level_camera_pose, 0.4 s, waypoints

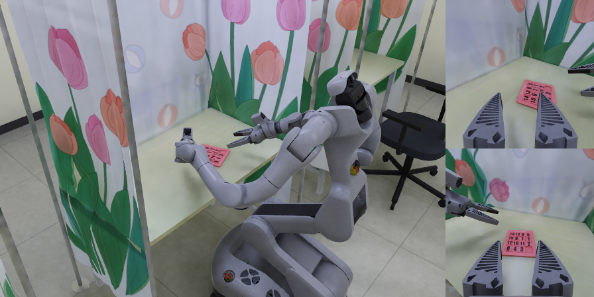R 49 1123 1714, -85 46 27, 30 0 95, 99. L -148 1125 1655, 3 52 85, 100 0 -3, 99. Base. Camera 1243, 0 56 83, 100 0 0
R512781679415546527530500595099 L463781664503552585600500497099 B500500500

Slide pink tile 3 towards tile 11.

done
